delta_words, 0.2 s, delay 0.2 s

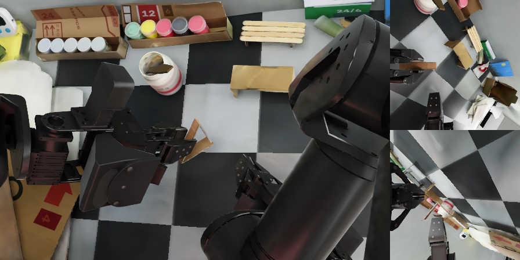R -149 740 158, -47 45 76, -65 -76 5, 0. L -245 726 202, 60 77 22, 57 -21 -80, 16. Camera 852, -28 92 28, 96 29 0

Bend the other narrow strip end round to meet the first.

R right 45 up 25 away 10 tipaway 0 L left 17 down 39 near 21 tipaway 10 ccw 1 tipright 1 close 16
